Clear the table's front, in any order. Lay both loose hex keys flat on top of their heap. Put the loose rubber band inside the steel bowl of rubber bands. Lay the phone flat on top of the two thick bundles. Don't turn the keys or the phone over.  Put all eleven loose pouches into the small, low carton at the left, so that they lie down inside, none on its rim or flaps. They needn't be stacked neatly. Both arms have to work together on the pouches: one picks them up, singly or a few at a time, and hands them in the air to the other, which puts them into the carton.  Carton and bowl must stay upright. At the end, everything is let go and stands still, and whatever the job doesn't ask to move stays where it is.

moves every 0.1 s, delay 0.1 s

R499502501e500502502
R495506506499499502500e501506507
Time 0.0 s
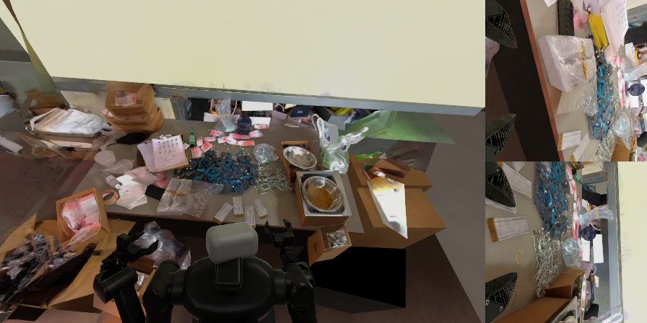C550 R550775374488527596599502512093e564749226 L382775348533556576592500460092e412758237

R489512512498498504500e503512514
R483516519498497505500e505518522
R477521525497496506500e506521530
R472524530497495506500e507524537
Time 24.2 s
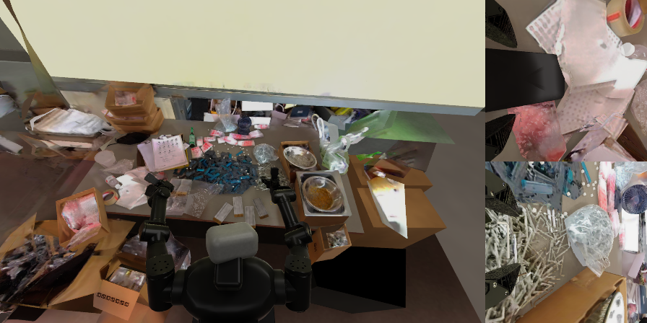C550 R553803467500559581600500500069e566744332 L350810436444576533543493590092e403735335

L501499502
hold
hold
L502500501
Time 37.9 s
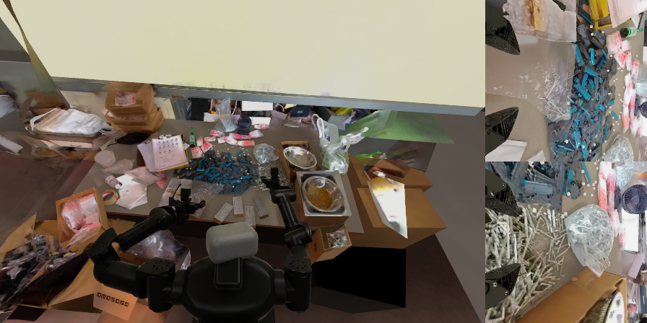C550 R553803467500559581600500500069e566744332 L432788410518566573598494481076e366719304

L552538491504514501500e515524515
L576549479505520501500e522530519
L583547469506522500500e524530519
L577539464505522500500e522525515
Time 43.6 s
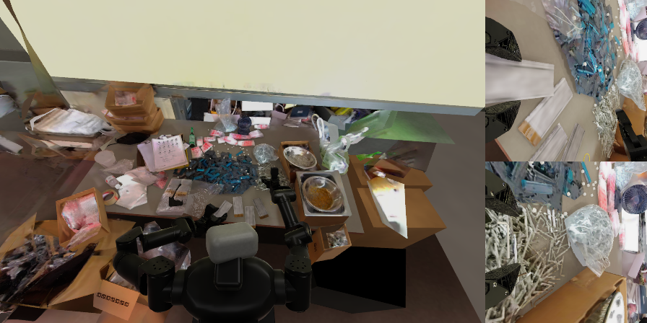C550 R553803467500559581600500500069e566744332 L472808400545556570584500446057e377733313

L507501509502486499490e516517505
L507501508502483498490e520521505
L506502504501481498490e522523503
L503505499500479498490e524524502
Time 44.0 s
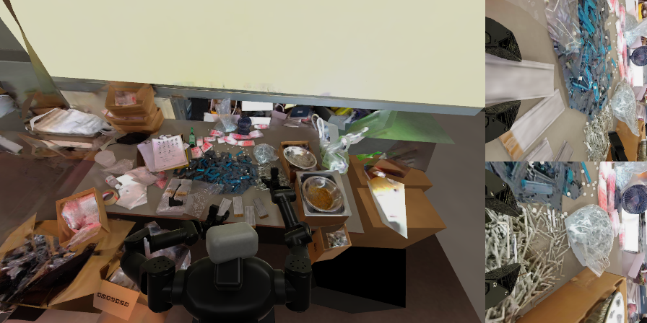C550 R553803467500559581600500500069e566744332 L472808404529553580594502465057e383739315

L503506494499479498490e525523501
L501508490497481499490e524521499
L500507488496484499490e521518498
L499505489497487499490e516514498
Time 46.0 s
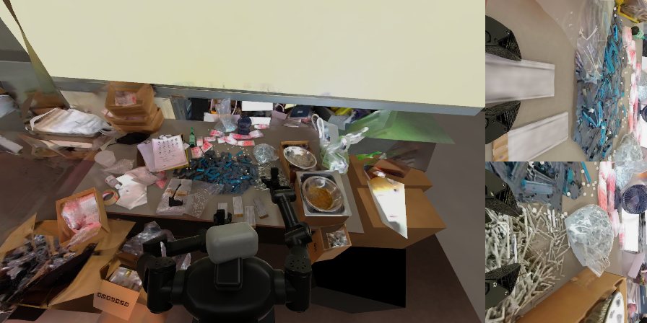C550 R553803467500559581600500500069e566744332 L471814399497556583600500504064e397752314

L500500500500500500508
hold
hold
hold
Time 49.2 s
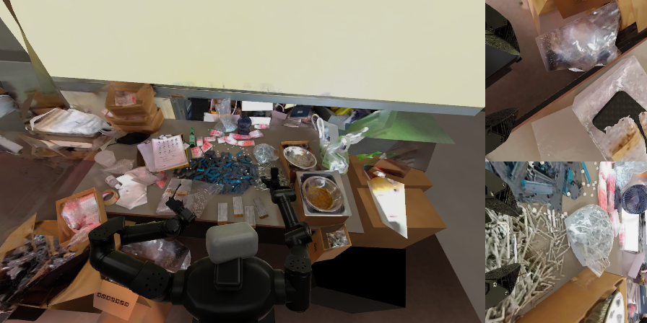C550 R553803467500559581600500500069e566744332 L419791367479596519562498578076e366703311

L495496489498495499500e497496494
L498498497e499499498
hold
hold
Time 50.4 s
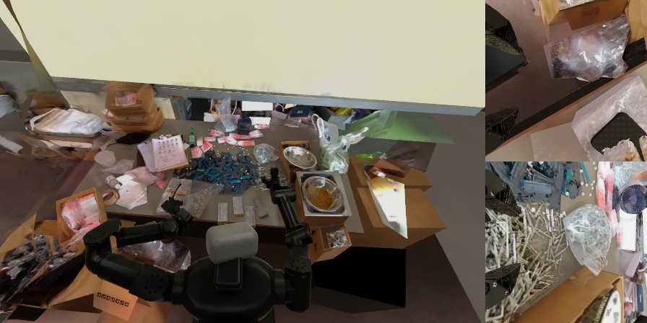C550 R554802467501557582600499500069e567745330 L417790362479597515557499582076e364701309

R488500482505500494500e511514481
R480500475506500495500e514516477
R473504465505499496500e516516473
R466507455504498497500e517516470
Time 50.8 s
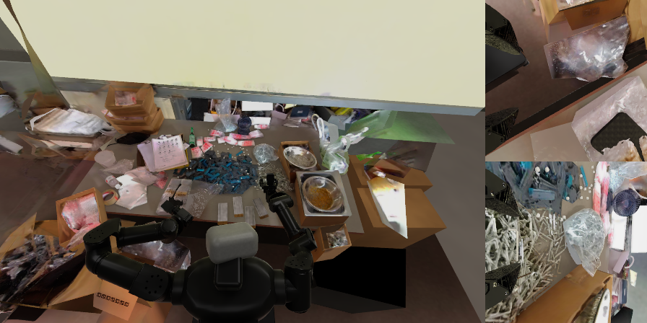C550 R549801459506550586600491498069e572750323 L417790362479597515557499582076e364701309

R461510445503497498500e517515467
R457514436501497500500e518513466
R456516428499497502500e517510466
R457515423497498504500e517508466
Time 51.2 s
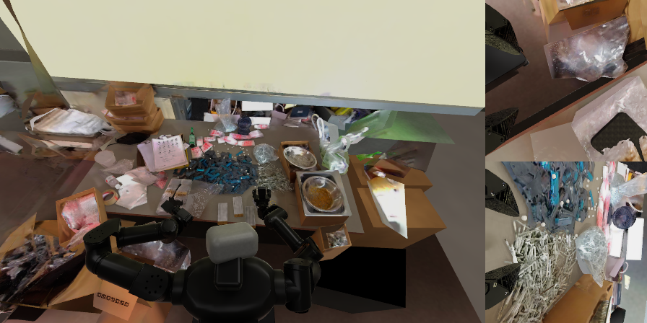C550 R535803437506546589599490499069e579755310 L417790362479597515557499582076e364701309

R461515421495498505500e515506468
R465513424494498505500e514503471
R472511430493499505500e512501474
R478508440493499505500e510500479
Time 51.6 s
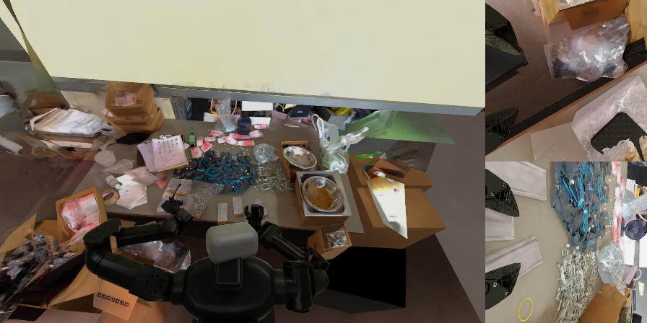C550 R522808407502552585600496500069e585757298 L417790362479597515557499582076e364701309

R485505454495500504500e508500484
R491502472497500502500e505500491
R495502488e502500496
R499500497
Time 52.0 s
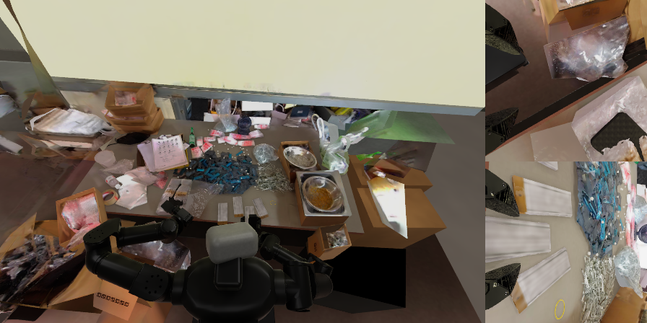C550 R516810391499557582600500501069e588757293 L417790363479597515557499582076e364701309

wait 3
R500503500
R500506502500498500500
R500506502
R501506501
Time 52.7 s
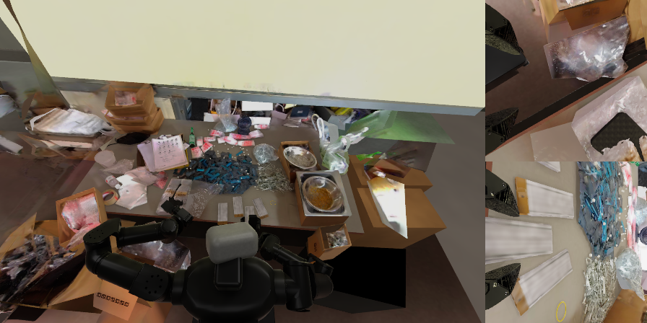C550 R516811391498557582600501502069e588757292 L417790363479597515557499582076e364701309

R499507501
R499507500
R499507500
R499507500
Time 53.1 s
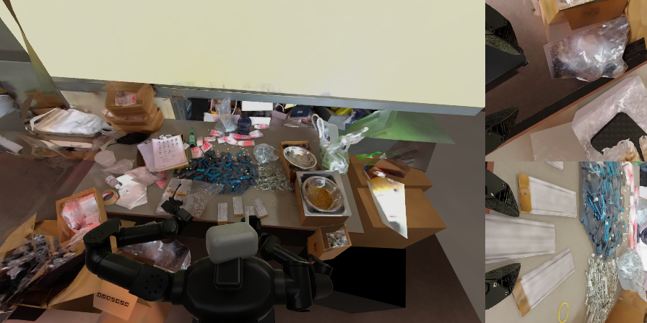C550 R516814392498557582600500502069e588757292 L417790363479597515557499582076e364701309

R499507500
R499508499
R499510499
R500511497
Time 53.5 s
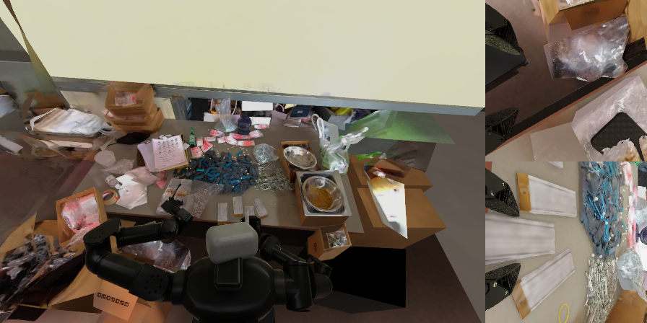C550 R516814393498556583600501502070e587758292 L417790363479597515557499582076e364701309

R500500500500500500500
R500500500
hold
hold
R500501500500500500473
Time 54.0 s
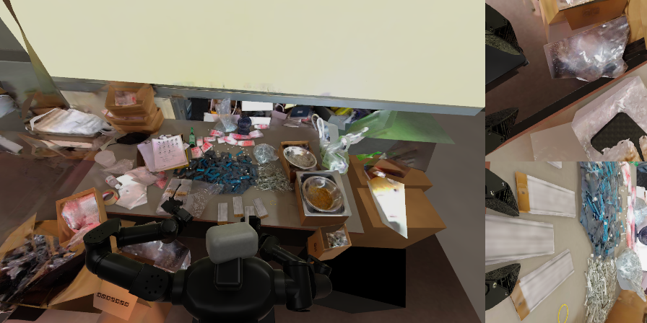C550 R516814393498556583600501502070e587758292 L417790363479597515557499582076e364701309

R500501500500500500473
R500502499500500500478
R499503499499500500488
R499503499499500500488
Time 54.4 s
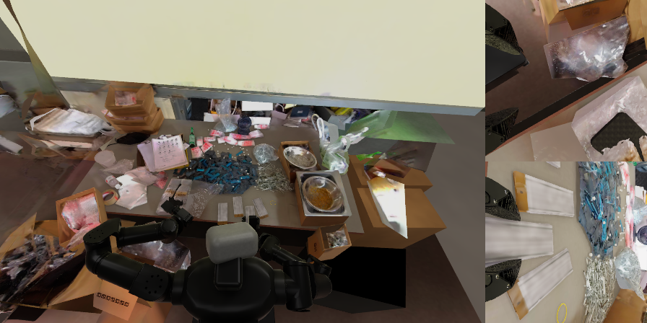C550 R516814393498555584600501502057e587758292 L417790363479597515557499582076e364701309

R499503499499499500488
R500481498
R500458498
R499462503
R498482506
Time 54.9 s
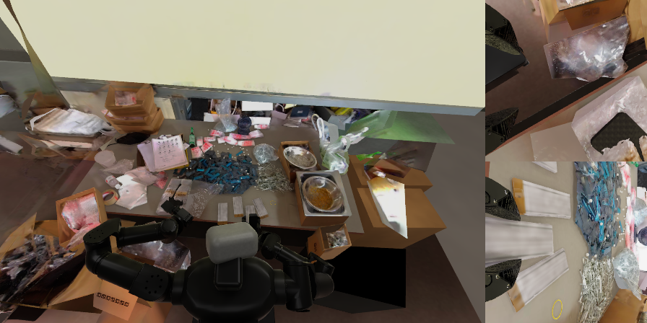C550 R516806392498557582600501502057e590756293 L417790363479597515557499582076e364701309

hold
hold
R486501500500497501490e495503503
R448503497500488503490e483508512
R399504489501476505490e467513524
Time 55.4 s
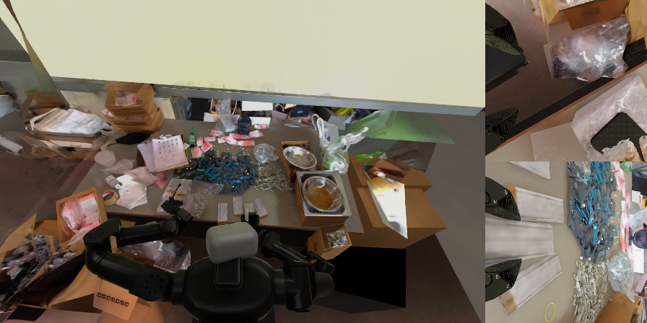C550 R511804392494556582600502507057e587756296 L417790363479597515557499582076e364701309

R361501476502465505490e453513535
R345497458503458504490e445508541
R350493442504456501490e442502542
R374495435505459498490e446496538
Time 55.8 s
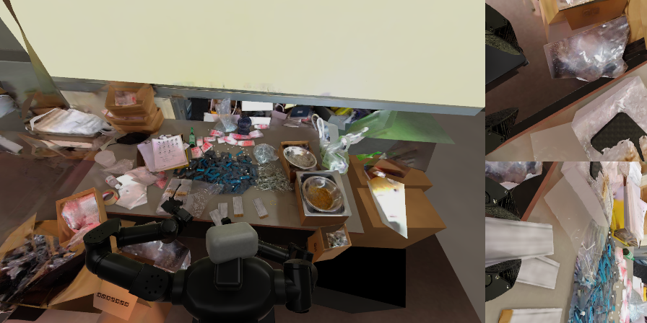C550 R456805379451553569584507554057e570760308 L417790363479597515557499582076e364701309

R407497441506467497490e456492530
R448500462505479497490e473493519
R481501485502491498490e489496508
R497500499
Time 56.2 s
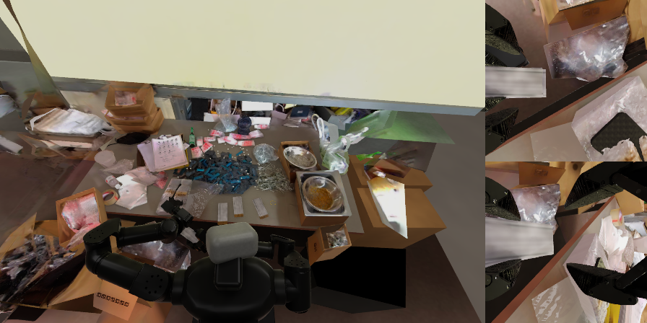C550 R423804358429552547556501583057e555759318 L417790363479597515557499582076e364701309

hold
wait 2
R499482500501502500490
R499465499500504500490
R495455498500503502490
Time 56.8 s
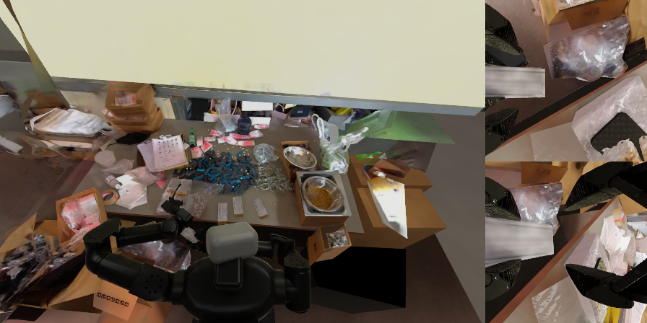C550 R424801358430553548557500582057e554758319 L417790363479597515557499582076e364701309

R496460500501502502490
R499470500
R499475500
R499485501
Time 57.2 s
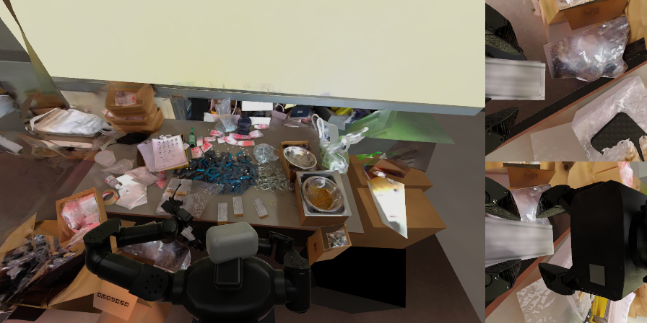C550 R423788357431552550559500581057e552757320 L417790363479597515557499582076e364701309

R499493501
hold
hold
L500500500500500500468
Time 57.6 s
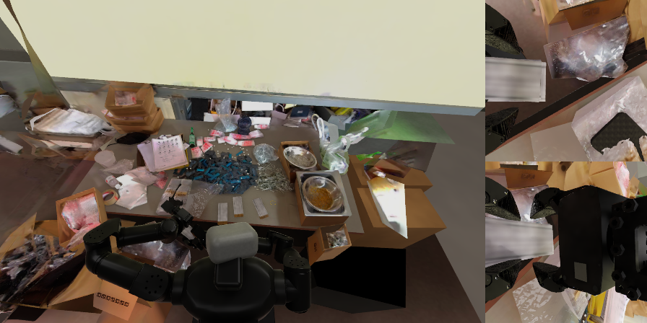C550 R423785358431552550559500581057e551757321 L417790363479597515557499582076e364701309

L500500500500500500468
L500500500500500500473
L500500500500500500488
L500500500500500500488
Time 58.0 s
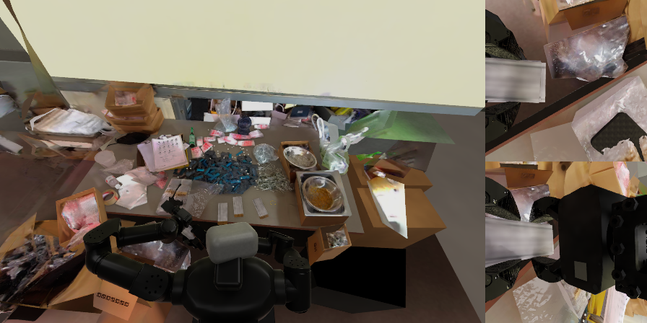C550 R423785358431552551559500581057e551757321 L417790362479597515557499582057e364701309

L500500500500500500488
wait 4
R499499500500500500517
R499499500500500500516
R500500500500500500514
R501501501500501499506
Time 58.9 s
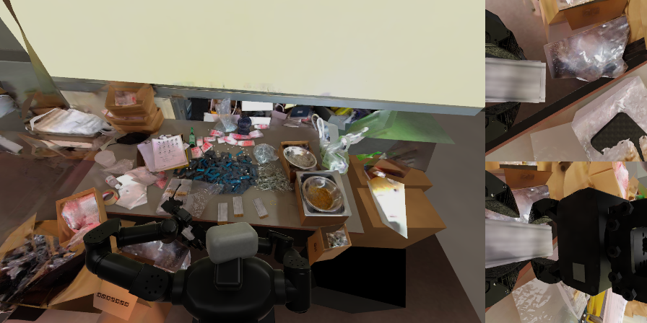C550 R423785357431551551559500581069e551757321 L417790363479597515557499582057e364701309

hold
hold
R501502502
R501502501
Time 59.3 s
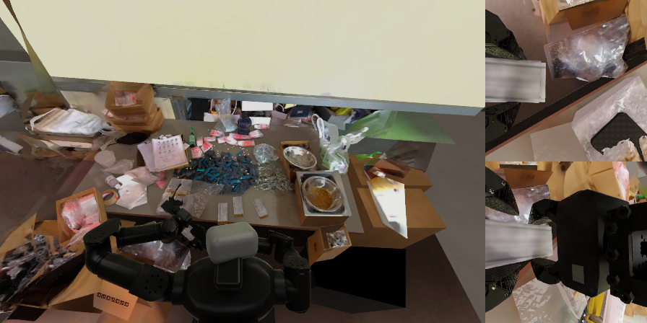C550 R423785357431552551559500581072e551757321 L417790363479597515557499582057e364701309

R505486498
R510471495
R506475498
R502491502
R502502502
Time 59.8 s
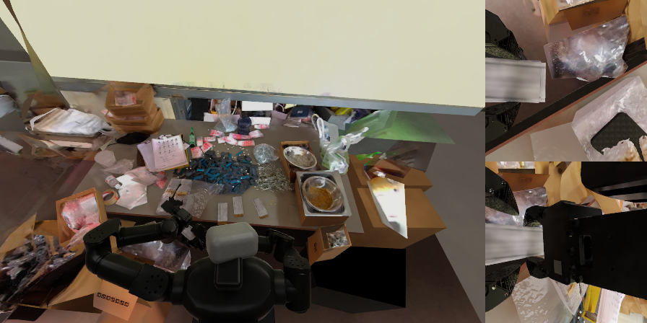C550 R425777356431552551559500580072e551756322 L417790363479597515557499582057e364701309

R501501502
R501501502
R501501501
R501501502
R501501502
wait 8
L497503501e499501498
L487512504499498500490e497503494
L472525506498496500490e495506488
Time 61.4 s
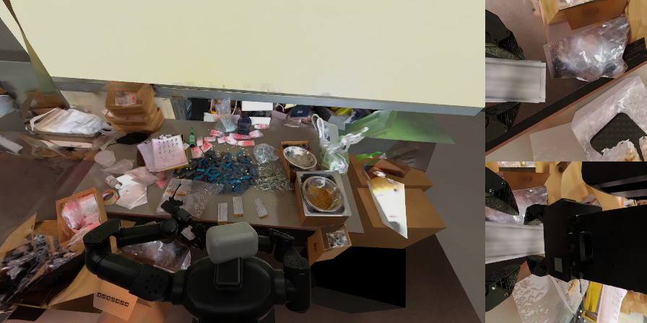C550 R425778356431552551560500580072e551756322 L416791363479597515556499583057e364701308

L456538504497495500490e493509481
L440548497495493500490e491509475
L424555487494491501490e491508471
L410557475493491502490e491506469
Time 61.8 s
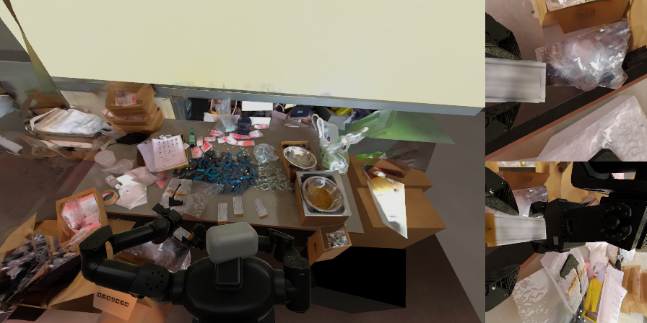C550 R425778356431552551560500580072e551756322 L397807364479597510551502586057e361704300

L401555458492490502490e492502466
L396547444492489502490e493497466
L396536433493490502490e494493467
L402524428493490503490e496491471
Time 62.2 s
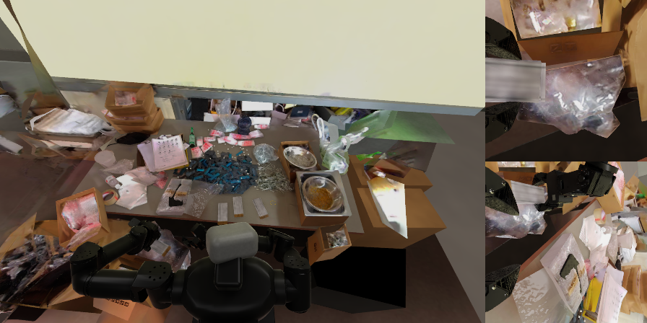C550 R425778356431552551560500580072e551756322 L360827347478597498541511591057e358705288

L412512428494490503490e497490475
L428503436495492502490e498490480
L446498448496494502490e499491486
L468497469498496501490e500494492
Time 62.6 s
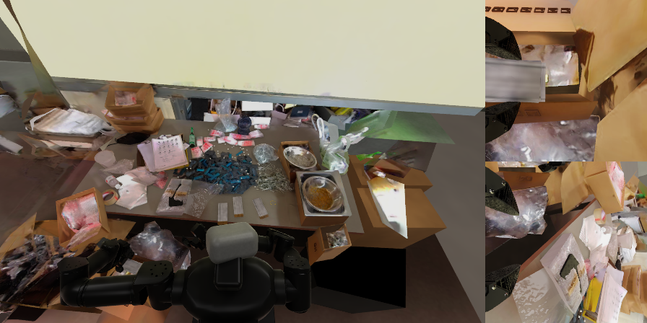C550 R425778356431552551560500580072e551756322 L328832320475596488529519594057e357701278

L489498488e500498497
L499499498
L502500501
L502500501
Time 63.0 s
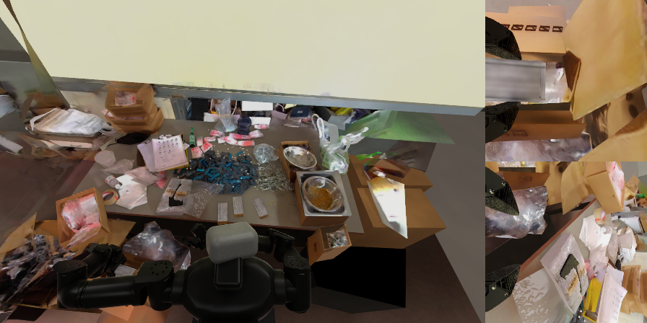C550 R425778356431552551560500580072e551756322 L322831315475596487527520594057e357701277

L502501501
L502501501
hold
L502500501
L502500501
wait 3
L502509501e500505507
L504531500e502517521
L506554497498500499490e506532535
L507565493498502500490e511542541
L505560493499503502490e514541535
